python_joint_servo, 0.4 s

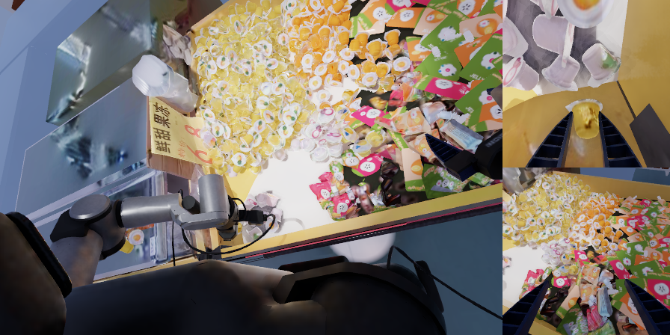R joints 46 -36 -47 -124 74 -58 34, 243 -417 364, 77 30 -57, 36 -93 -1, 102. L joints -64 35 -101 -95 -121 -79 -81, 231 203 86, -8 38 -92, -99 8 12, 33. Camera 75 -272 853, 37 41 -84, -17 -86 -49
right.servo_j([0.810, -0.626, -0.818, -2.156, 1.297, -1.004, 0.589])
right.gripper.move(0.102)
left.servo_j([-1.120, 0.619, -1.764, -1.658, -2.111, -1.377, -1.408])
left.gripper.move(0.033)

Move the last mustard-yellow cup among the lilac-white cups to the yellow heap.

left.servo_j([-1.168, 0.669, -1.676, -1.717, -2.120, -1.350, -1.519])
left.gripper.move(0.026)
